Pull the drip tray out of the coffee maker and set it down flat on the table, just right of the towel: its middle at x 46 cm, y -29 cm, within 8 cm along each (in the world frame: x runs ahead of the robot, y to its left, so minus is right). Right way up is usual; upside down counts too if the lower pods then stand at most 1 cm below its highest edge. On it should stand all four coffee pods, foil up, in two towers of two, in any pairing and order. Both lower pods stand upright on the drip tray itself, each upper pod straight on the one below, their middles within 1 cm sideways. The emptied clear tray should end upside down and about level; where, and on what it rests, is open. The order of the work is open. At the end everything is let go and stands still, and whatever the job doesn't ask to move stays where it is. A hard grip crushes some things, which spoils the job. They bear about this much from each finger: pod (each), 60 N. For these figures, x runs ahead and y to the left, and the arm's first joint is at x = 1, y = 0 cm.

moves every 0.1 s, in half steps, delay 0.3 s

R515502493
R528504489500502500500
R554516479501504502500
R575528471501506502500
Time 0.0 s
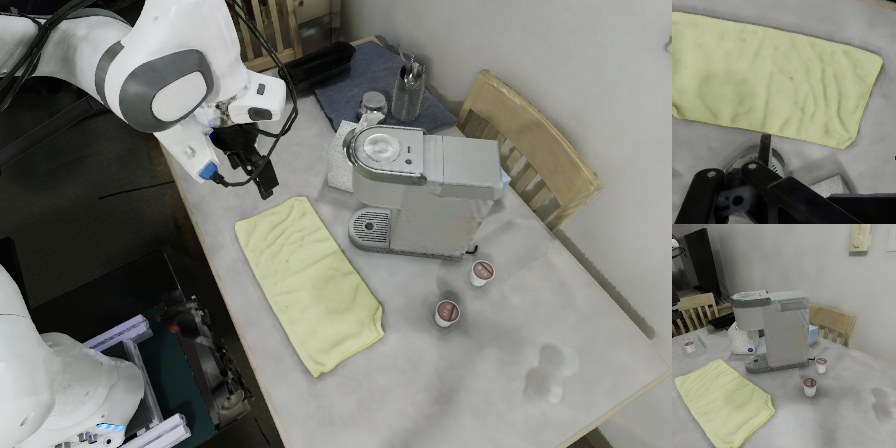C559 R462655361507600497435507576089e381548280

R590536466501508502500
R596540466500508500500
R597540468498506501500
R596540471498504501500
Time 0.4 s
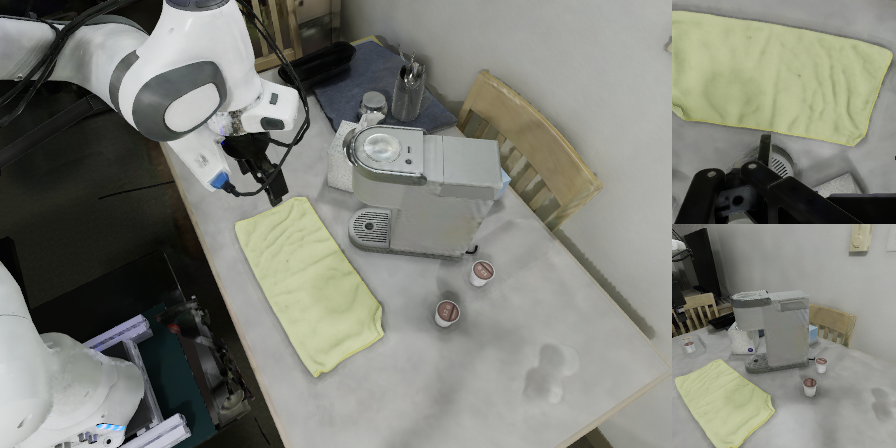C559 R467658358506600498438506578089e383548282

R594540471499504502485
R596540471499506502485
R596540471499506502488
R598540470498506501500
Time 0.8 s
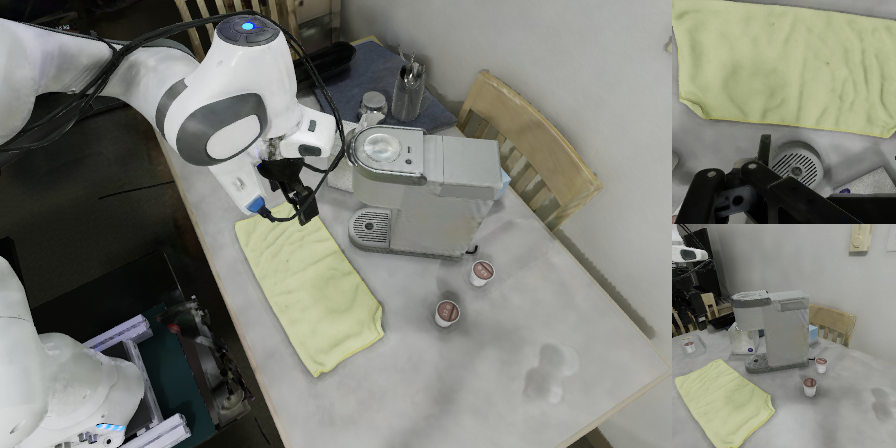C559 R481664352505600498442505581087e393547287

R598542470500506500500
R598542470
R597542468498504501500
R597542468499504502500
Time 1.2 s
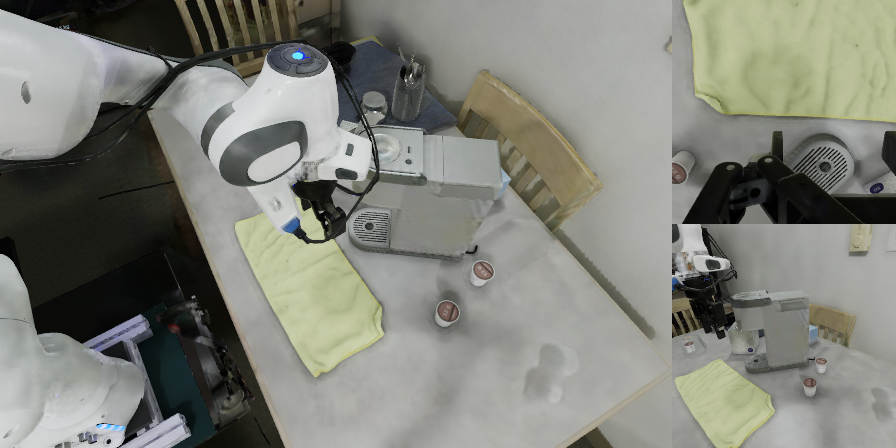C559 R494670347504600498446504584074e403548291

R597542468499506502500
R599544470499506502500
R599544470501506502500
R598546470501506502500
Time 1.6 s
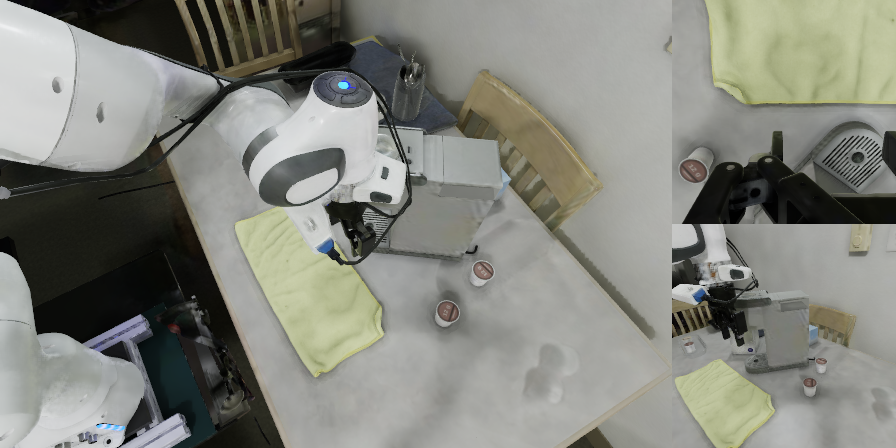C559 R504675343503600499449503586074e412550294

R596546471501506502500
R596546473501506502500
R595546475502506501500
R597546475503506503500
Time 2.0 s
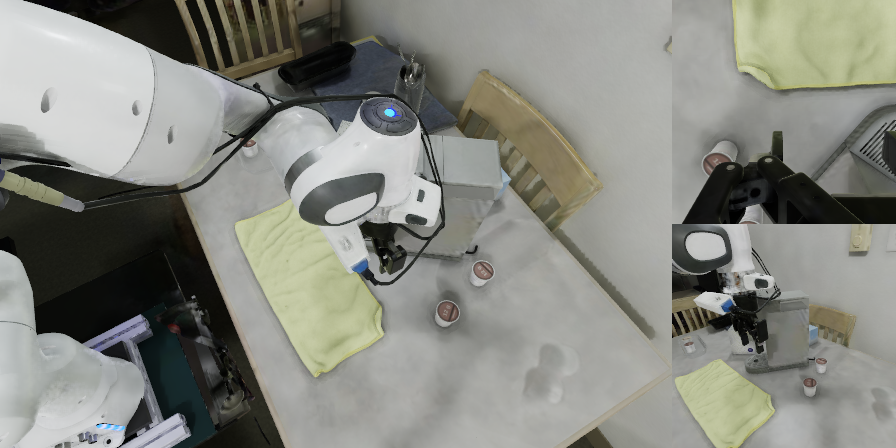C559 R517681337503600498453503588074e422554297

R597546475503506503500
R596546473503508503500
R596546473501508504500
R594548471501508504500
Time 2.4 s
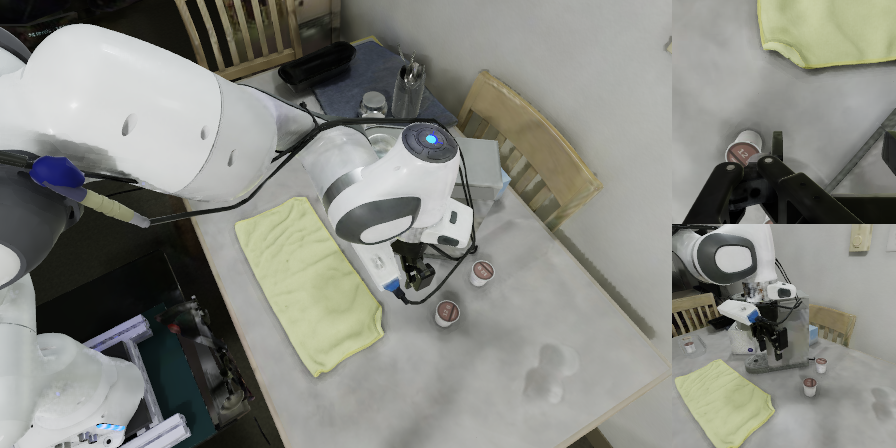C559 R530687333502600498456502590074e432560299

R592546472502506506500
R586548474502506506500
R578546476502506508500
R559540482502504506500
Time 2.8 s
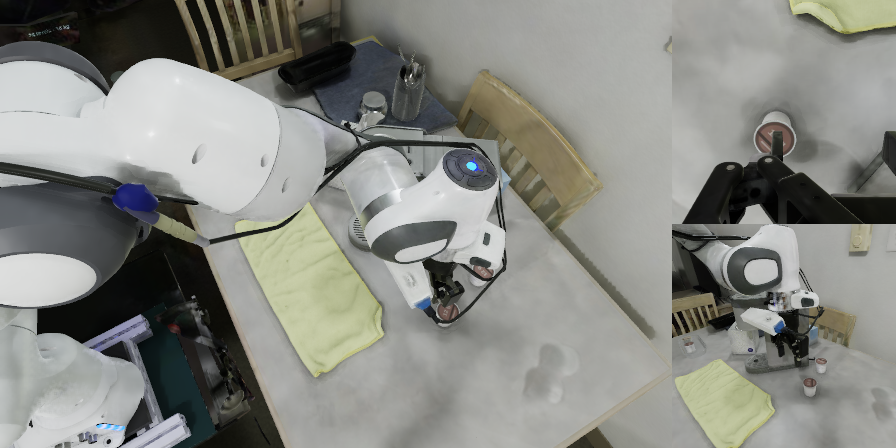C559 R543693328503600499461502592074e442567300

R546540488502502506500
R533538492
R525536494500500506500
R517530495
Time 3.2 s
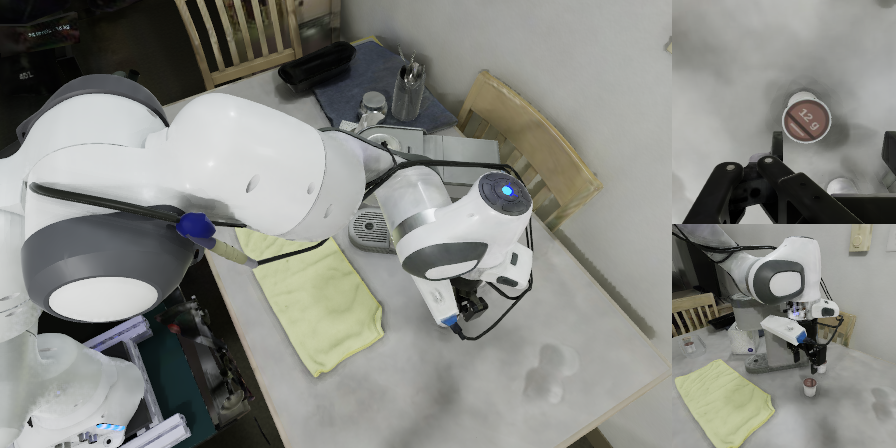C559 R553699324502600500464501593074e451575300

R511526496
R507524496
R505522496
R503522495
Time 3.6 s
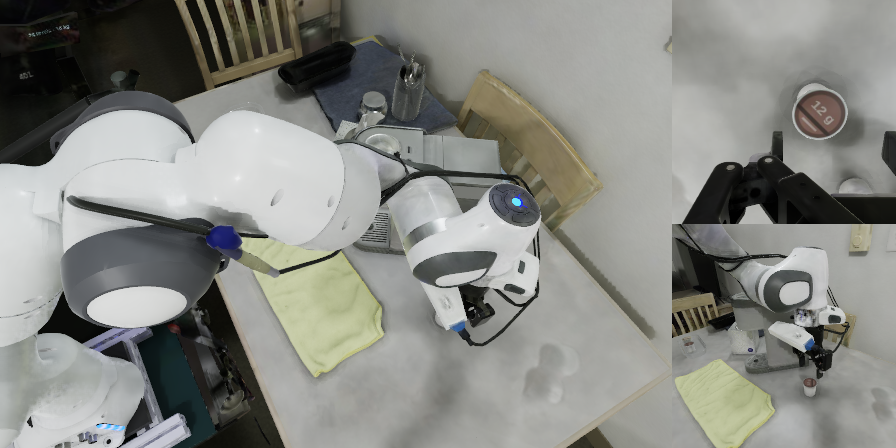C559 R557703323502600500465501593074e454579300

R503524495
R503520495
R503516497
R503510497
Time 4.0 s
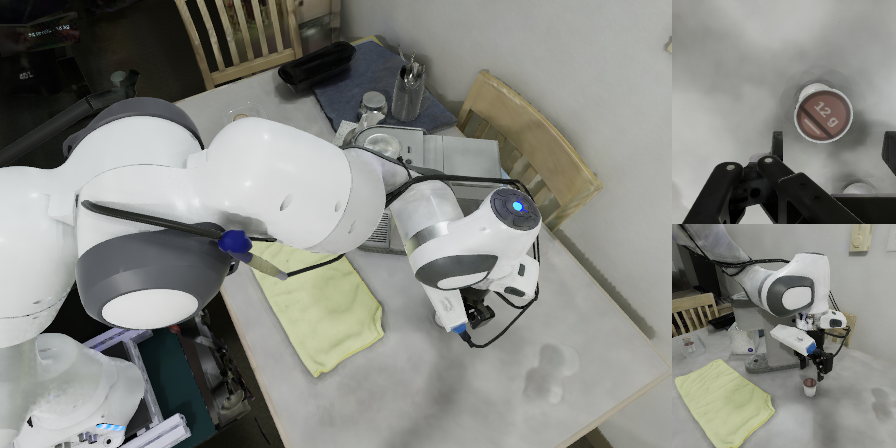C559 R557706323501600499465501594074e456581301

R503506497
R503506497
R501506498
R501506498
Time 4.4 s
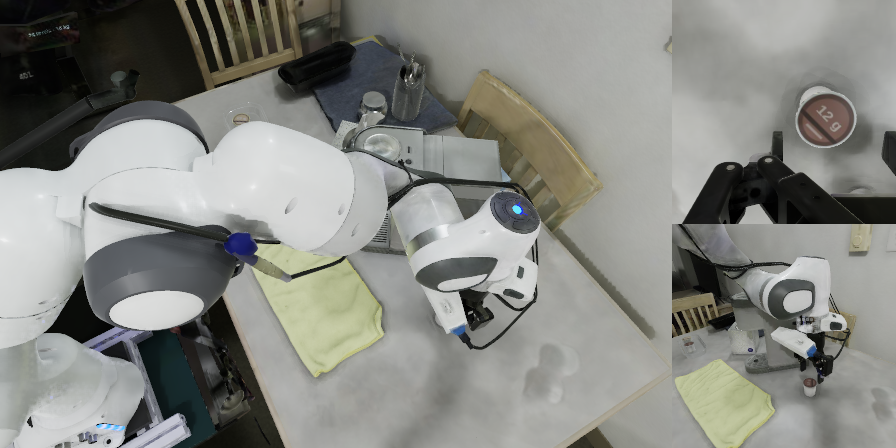C559 R557708323501600499465501594074e457582301

R499504498
hold
hold
hold
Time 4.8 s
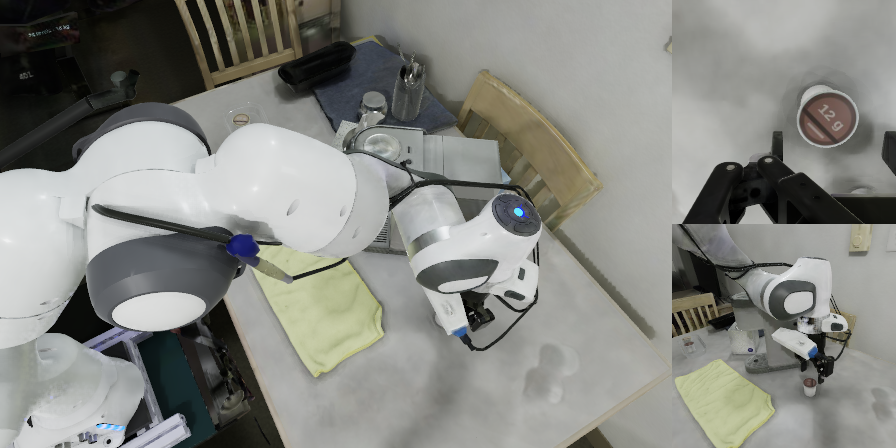C559 R558708323500600500464500593074e457583301

hold
hold
hold
hold
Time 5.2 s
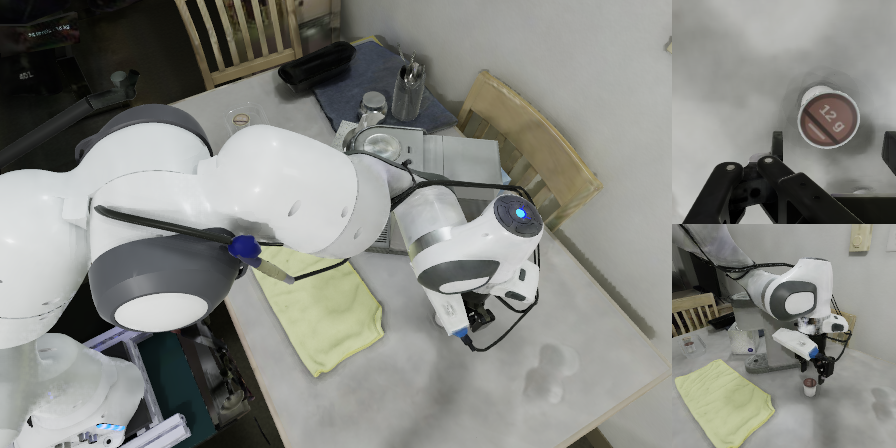C559 R558709323500600500464500593074e457583301

R490500495
R481500491
R483512491
R483526493
R486534496
R493540498
R498532499
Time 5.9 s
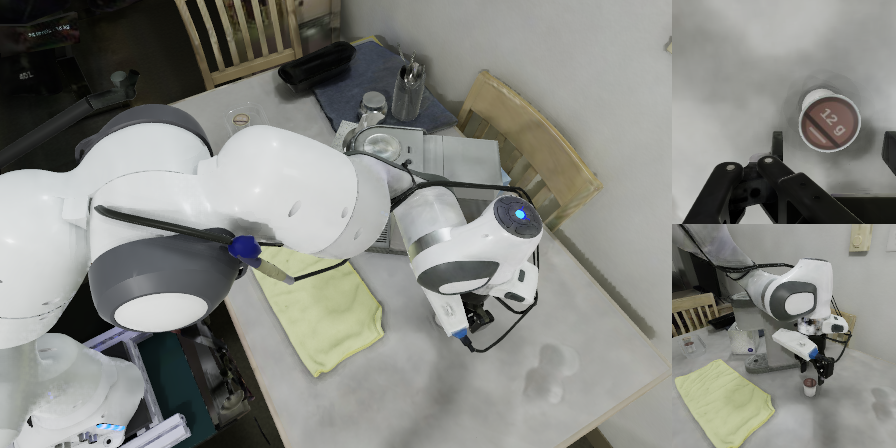C559 R557710322499600499464500593074e458584301

R500522500
R502514499
R502508501
R500506500
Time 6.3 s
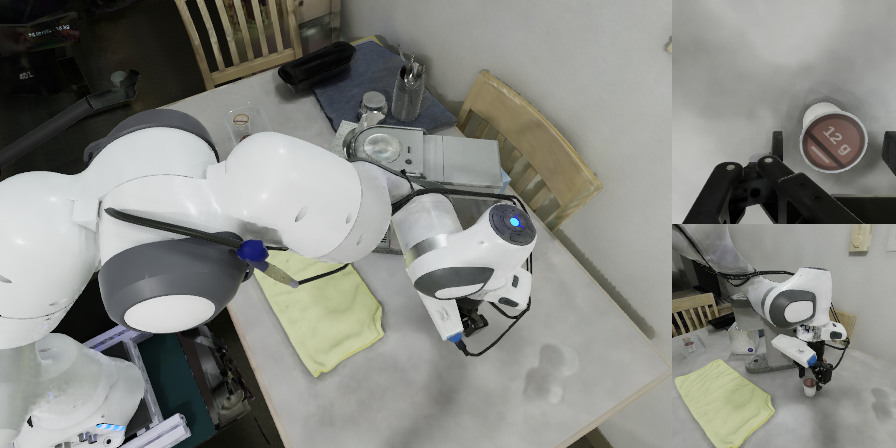C559 R556714322497600499464500593074e458585301

R498506501
R498506501501500498460
R496504499501500498460
R496504499501500498460
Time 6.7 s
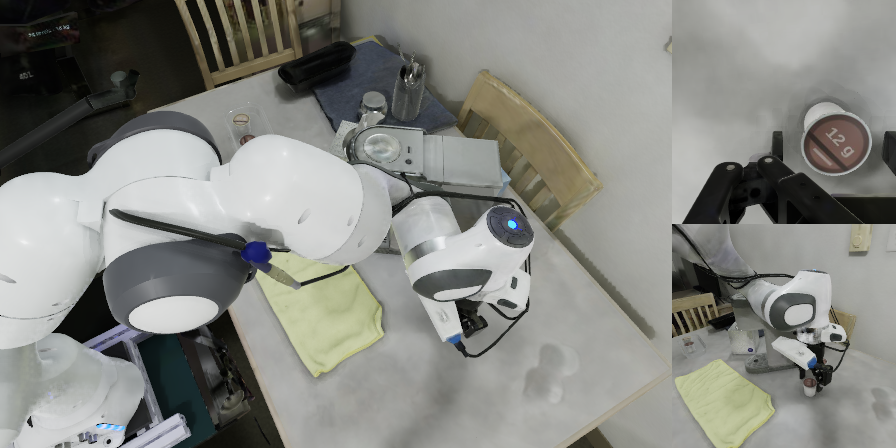C559 R556715322499600499464500593074e459586301

R496502499501500498460
R496502499502500499460
R494502500502500499460
R494480500500500500460
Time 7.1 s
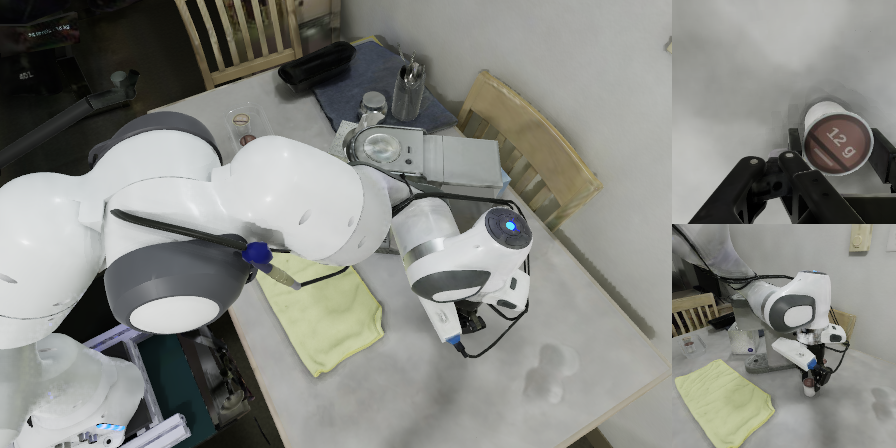C559 R556715322499600500464500593048e459586301

R494458500500500500460
R494430494
R491406486
R490408461499506502490
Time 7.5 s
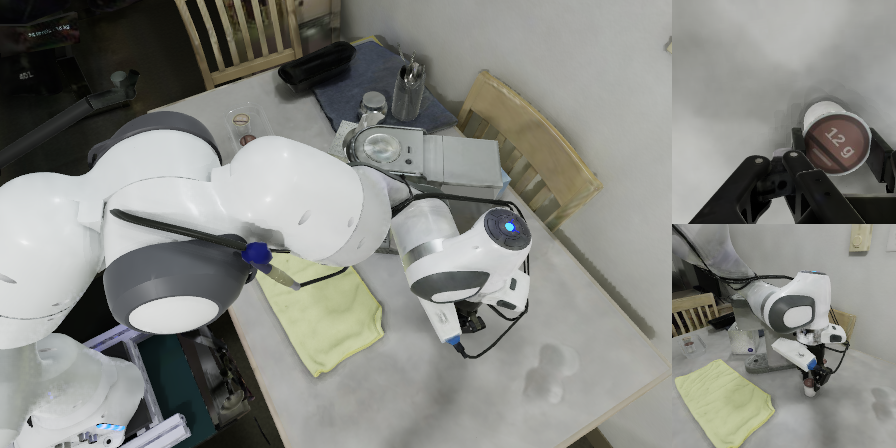C559 R557715322500600500464500593047e459585301

R486420440499510504490
R487450418499514504490
R488474405499516504490
R489490403499518504490
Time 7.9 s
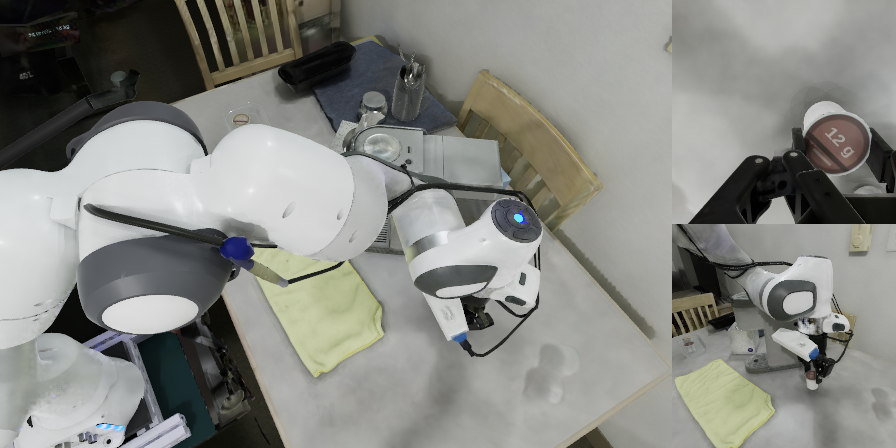C559 R558706320502600501465500594047e456581299

R492498404499518504490
R495498408499516504490
R498496413499516502490
R503498413499516502490
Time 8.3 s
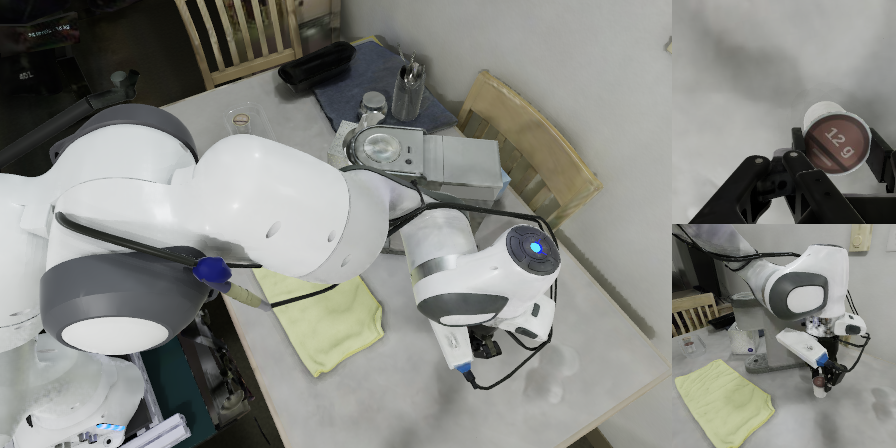C559 R558703304501600501475500597047e455578294

R505498413500516500490
R505500413500516500490
R509504412500516500490
R510506409500516500490
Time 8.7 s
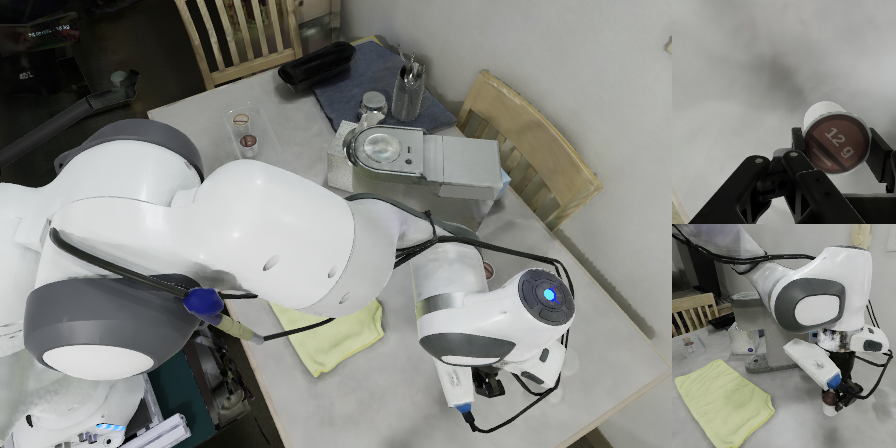C559 R558704291500600500482500598047e455578290

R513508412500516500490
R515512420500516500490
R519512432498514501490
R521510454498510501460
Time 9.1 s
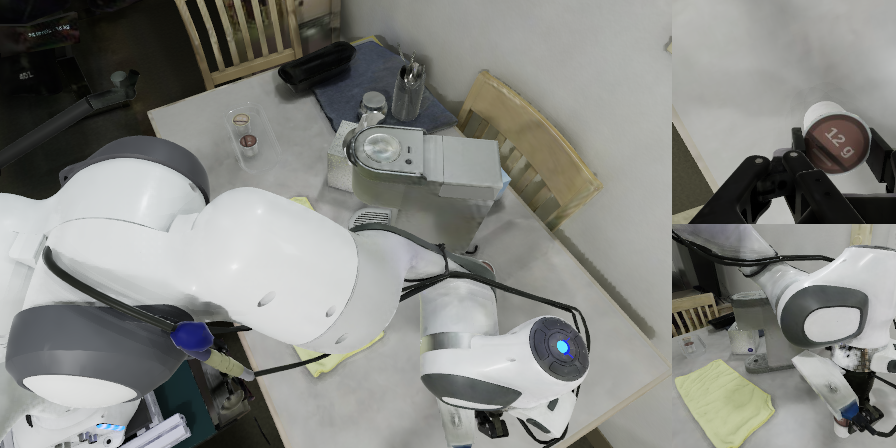C559 R557705277500600501491499600047e456578285

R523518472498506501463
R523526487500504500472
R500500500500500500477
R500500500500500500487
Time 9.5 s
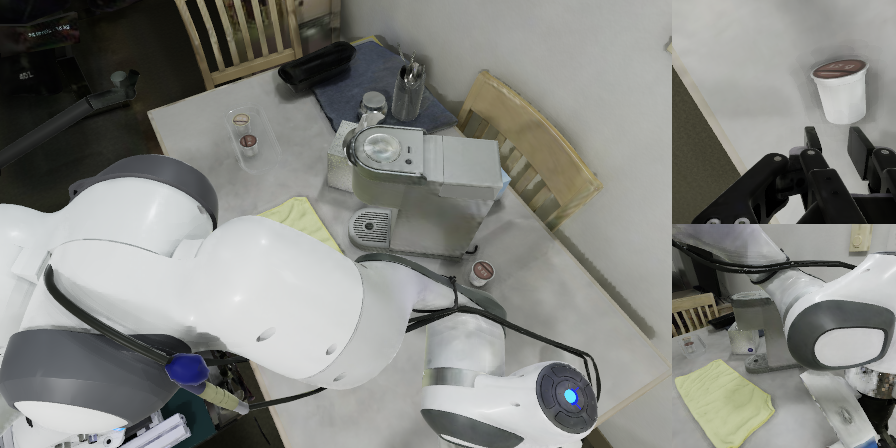C559 R557707266499600501497499600026e457579282

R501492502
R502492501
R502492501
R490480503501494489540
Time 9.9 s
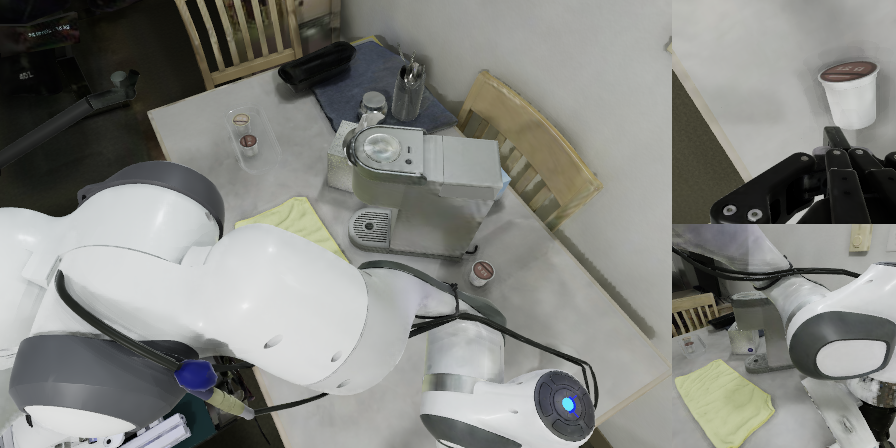C559 R557709265499600501498499600000e458580282

R479470506502488479540
R461470510505482467540
R445470517507478460540
R432480519506476458540
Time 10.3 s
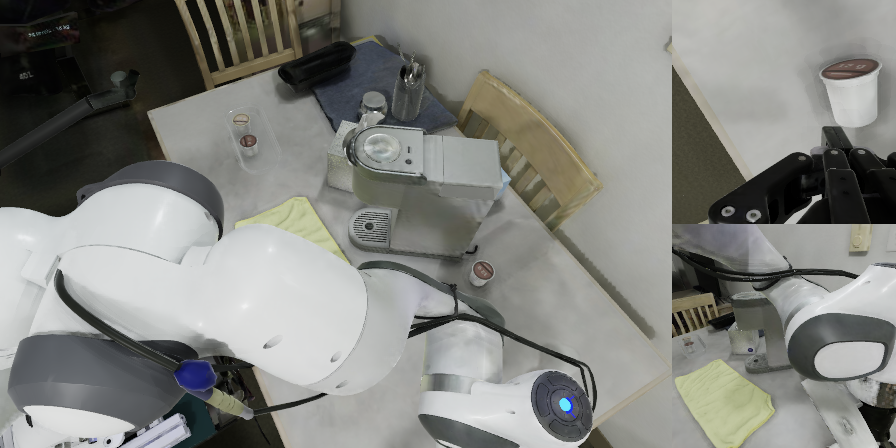C559 R557709265504600501496500600012e456579281

R424488519506474456540
R432496517504476459536
R441500514505476461527
R463506509503482474518
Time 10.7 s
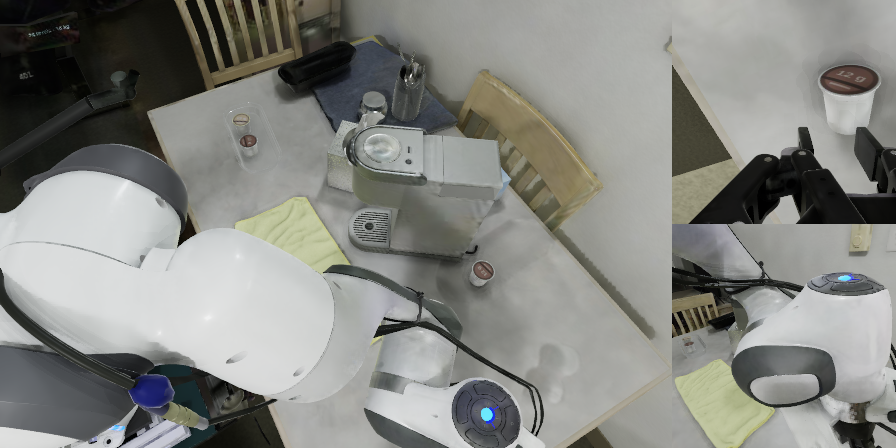C559 R553709267523597505486498599043e451573278

R485514507502488485510
R509522508502494493500
R525528513
R530524516
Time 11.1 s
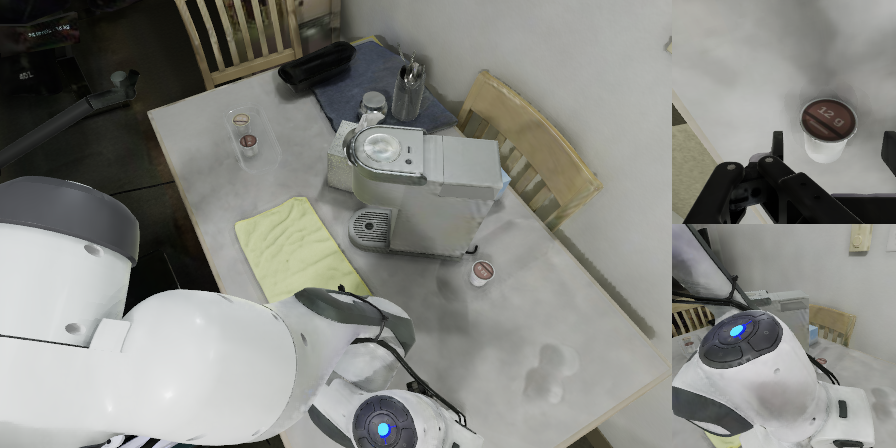C559 R544711268539592510476500597074e447570267

R535520512
R538516509
R540514509
R541516510
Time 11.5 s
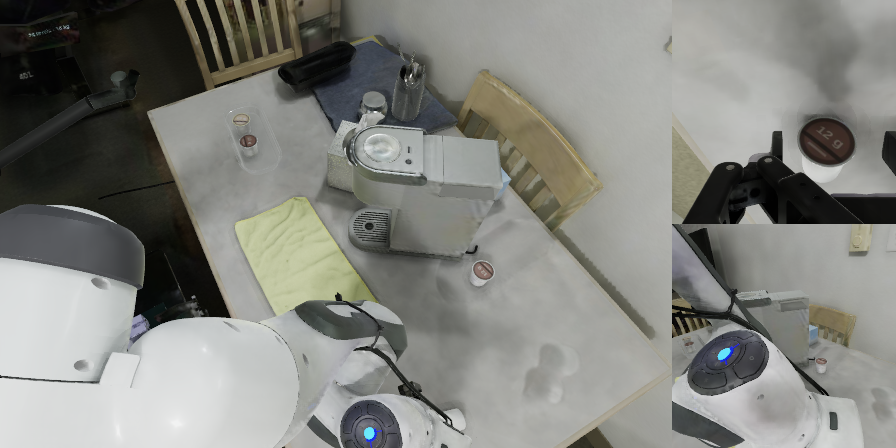C559 R542715269540591510474500597074e448573263

R538512509
R536512510
R536510510
R534506508
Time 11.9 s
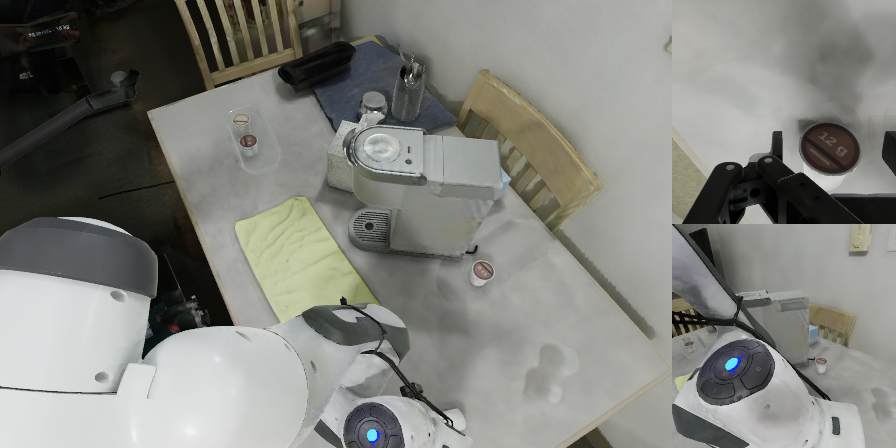C559 R543717269540591511475500597074e450575262

R533504507
R531502505
R529500506
R529500506
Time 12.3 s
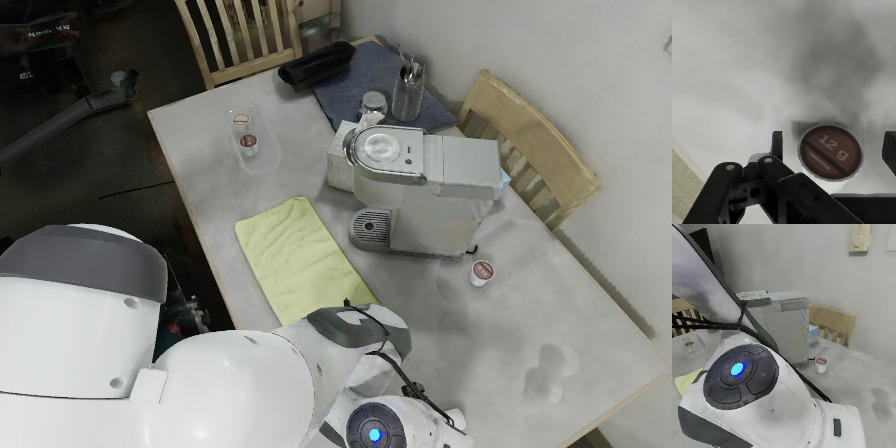C559 R544719269540591511475499597074e451576262

R529498506
R525500505
R515502502
R506504500
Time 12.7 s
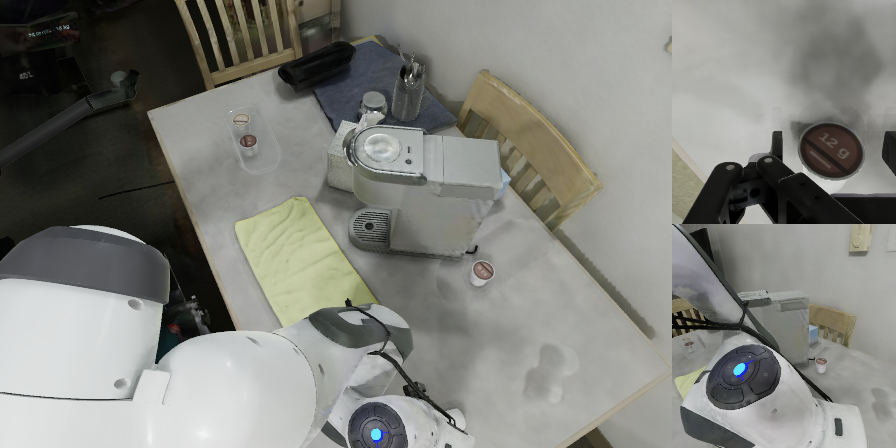C559 R545719270540591511475499597074e451577262

hold
hold
hold
R497498503
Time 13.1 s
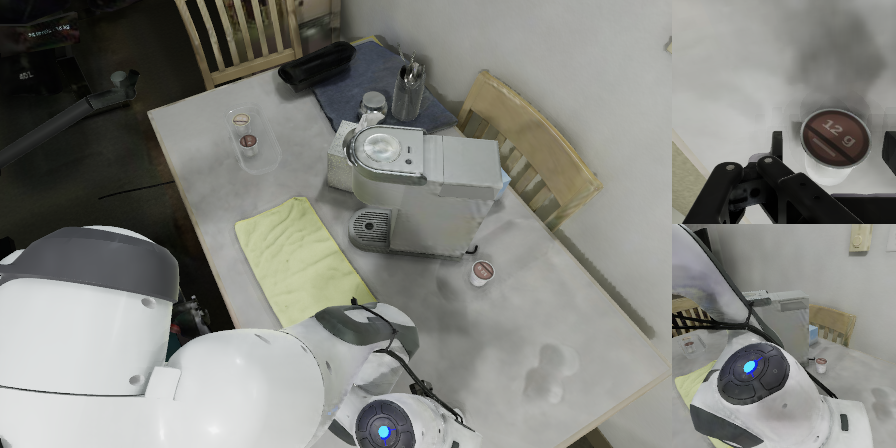C559 R548719270541590511474500597074e453578262

R497496503
R498496501
R498496501
R498496501
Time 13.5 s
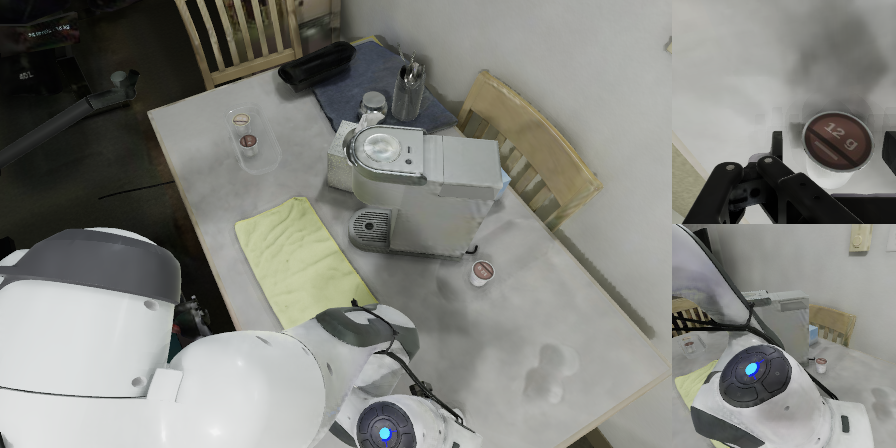C559 R548719270541591511474500596074e453578262

R498496501
R498496499
R493498498498500501488
R491500497498500501488
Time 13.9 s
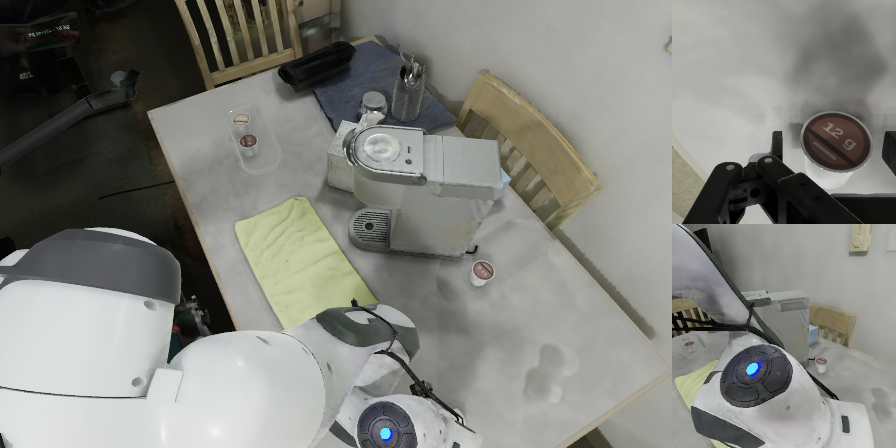C559 R548719270541591511474499597074e453578262

R489502497498500501486
R487502498
R487502500
R487502500
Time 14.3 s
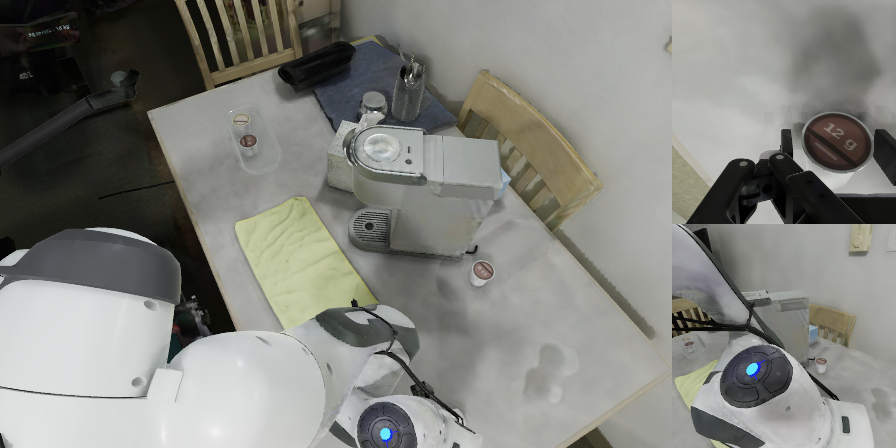C559 R548719270541591511474499597062e453578262

R487502500
R487502500
R487502500
R489502499
R493500498
R497496497
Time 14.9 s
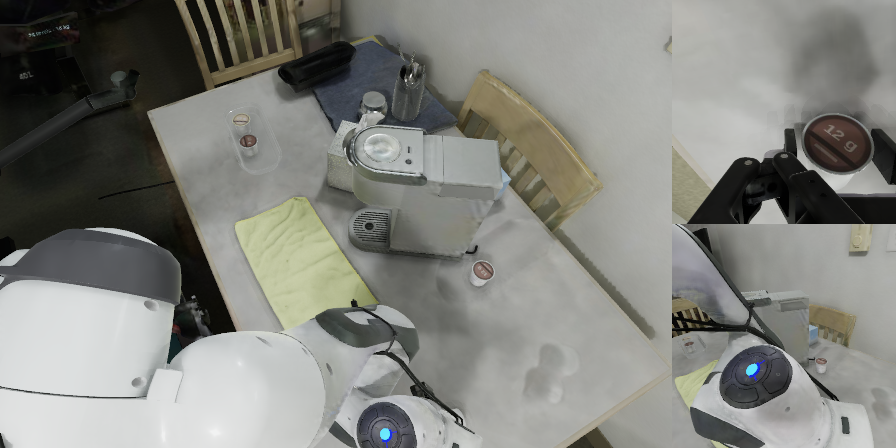C559 R548720270540591511474499597058e453578262

R499496496
R501496496
hold
hold
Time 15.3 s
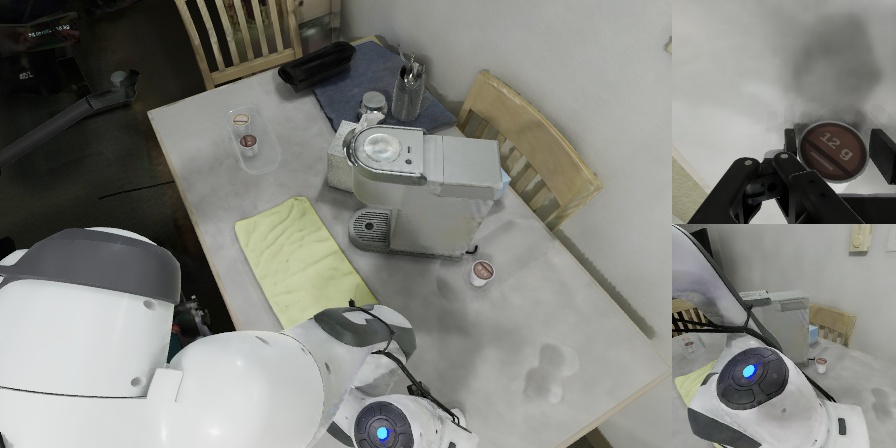C559 R547720270540591511474500597058e453578262

hold
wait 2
R500500500502500499460
R500500500502500499460
R500500500502500499460
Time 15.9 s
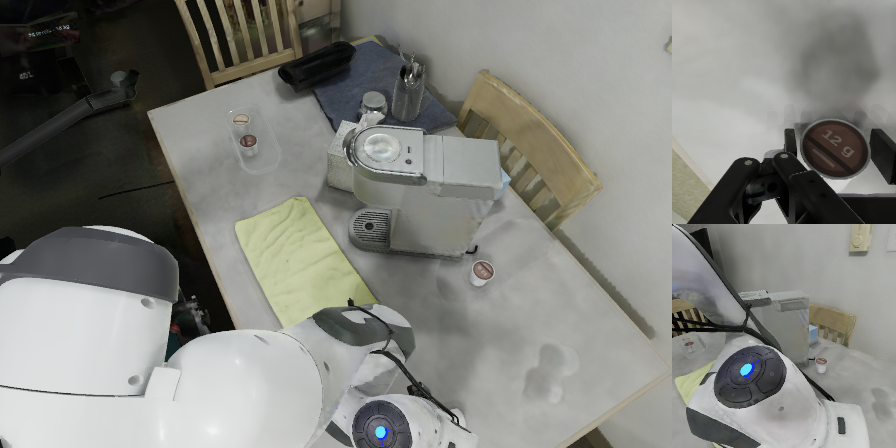C559 R547720270541591511474500597058e452578262

R501500504502500499460
R502500506502500499460
R502500506500500500460
R501502504
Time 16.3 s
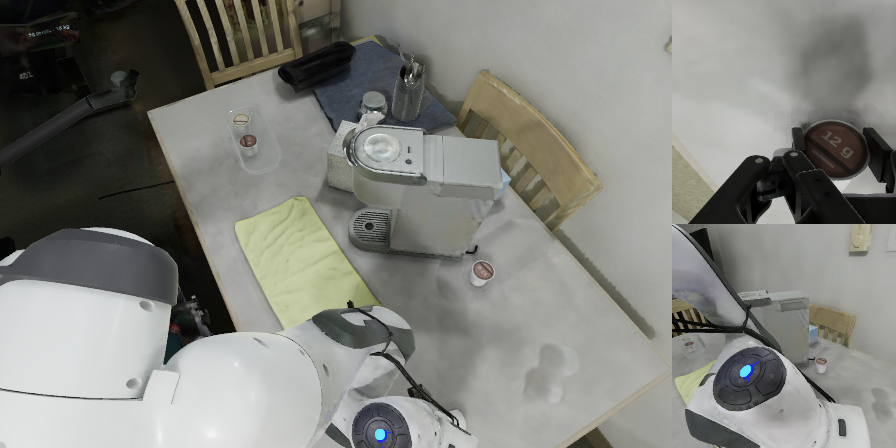C559 R546720269541591511474500597047e452578262

hold
hold
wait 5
R502478499495492506490
R503456497491486513490
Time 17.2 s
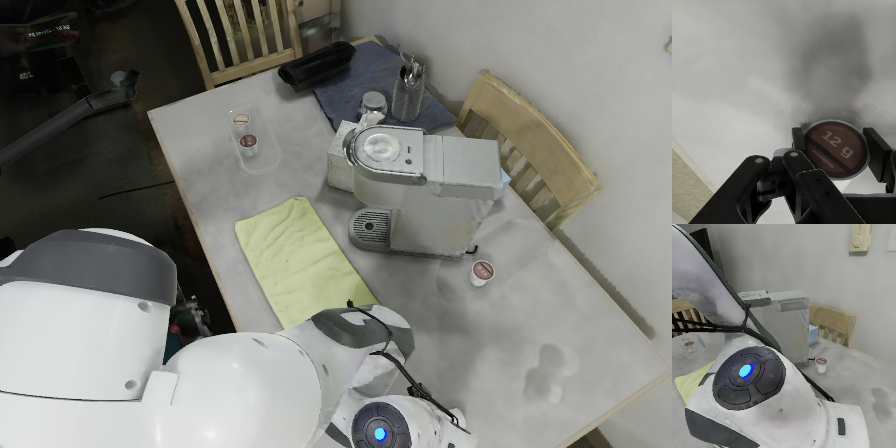C559 R546720270541591511474500597047e452578262

R507442496484474522490
R511430496482468529490
R514436498478464532490
R511452496479464534490
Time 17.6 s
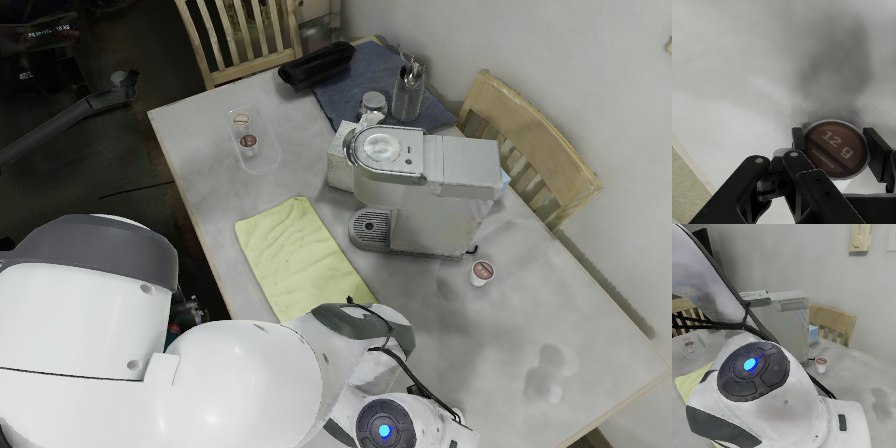C559 R546719269537592510470502595047e452576266

R508470491477464534490
R508484485475462535490
R511490482476462537490
R516492483476462537490
